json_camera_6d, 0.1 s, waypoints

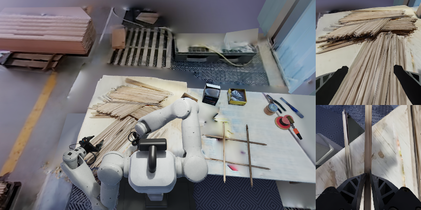R -136 306 1289, -20 68 70, -72 -59 36, 11. L -421 236 1267, 33 -34 88, 92 32 -22, 82. Camera 1361, -1 -51 -86
{"right": {"position": [-0.136, 0.306, 1.289], "rotation": [-0.660, 0.433, -0.614, -0.723, -0.587, 0.363], "gripper": 0.011}, "left": {"position": [-0.421, 0.236, 1.267], "rotation": [0.207, -0.885, -0.417, 0.921, 0.320, -0.223], "gripper": 0.082}}

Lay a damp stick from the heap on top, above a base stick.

{"right": {"position": [-0.013, 0.253, 1.212], "rotation": [-0.761, 0.333, -0.557, -0.602, -0.683, 0.415], "gripper": 0.000}, "left": {"position": [-0.421, 0.236, 1.267], "rotation": [0.207, -0.885, -0.417, 0.921, 0.320, -0.223], "gripper": 0.082}}
